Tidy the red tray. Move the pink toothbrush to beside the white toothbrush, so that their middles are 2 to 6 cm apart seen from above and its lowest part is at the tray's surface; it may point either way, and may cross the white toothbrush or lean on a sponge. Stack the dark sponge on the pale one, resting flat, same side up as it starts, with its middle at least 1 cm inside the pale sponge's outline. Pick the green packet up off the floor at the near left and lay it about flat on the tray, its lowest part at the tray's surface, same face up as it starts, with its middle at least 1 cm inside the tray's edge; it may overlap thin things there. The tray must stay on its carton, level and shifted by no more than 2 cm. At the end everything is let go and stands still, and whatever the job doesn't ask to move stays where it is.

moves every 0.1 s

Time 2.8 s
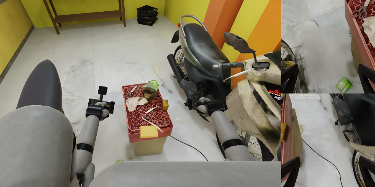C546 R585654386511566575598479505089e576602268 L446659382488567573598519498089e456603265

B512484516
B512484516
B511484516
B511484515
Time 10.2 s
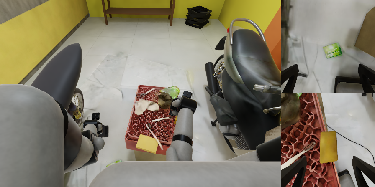C546 R558663366519587544592500461070e530600270 L436702357495593537599501510089e462591287

R497514494e490510499 L502518495
R497506497 L502516494498500499500
R498504499 L501517493
R498505498 L502516494
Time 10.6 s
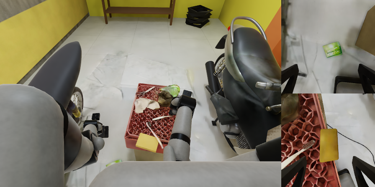C546 R557660366519588544592500461070e527600270 L436702356495593536599501510089e462591287

R499506497 L503514495
R500503498 L503513494498500499500
L502513493
L502512494
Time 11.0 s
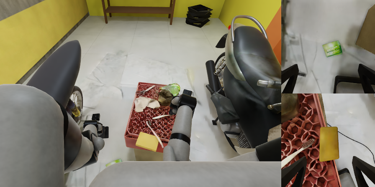C546 R557659365519588543592500461070e527600270 L436703356495594535599501511089e462591287

L502510495
L502508495
L502506496
L501504497
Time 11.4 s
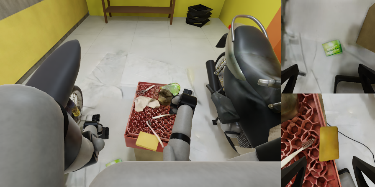C546 R557658365519588543592500461070e527600270 L436704355496594534599501510089e462592287

L500503498
L500503498
L500502498
L502502499
